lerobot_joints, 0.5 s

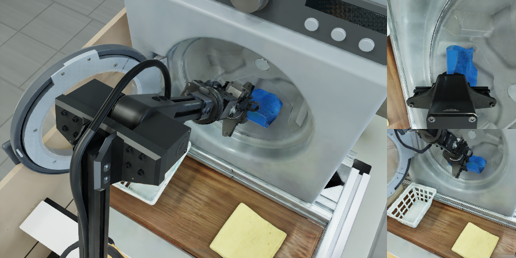R joints -1 17 27 8 9 -97, 396 -5 137, 58 -1 -82, 82 0 58, 5. Camera -6 -139 715, 47 28 -84, 51 -86 0
{"j1.pos": -1.3, "j2.pos": 17.2, "j3.pos": 26.6, "j4.pos": 8.2, "j5.pos": 9.1, "j6.pos": -97.0, "grip.pos": 9}

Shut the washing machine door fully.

{"j1.pos": -1.8, "j2.pos": 17.5, "j3.pos": 26.6, "j4.pos": 10.1, "j5.pos": 8.9, "j6.pos": -99.2, "grip.pos": 47}
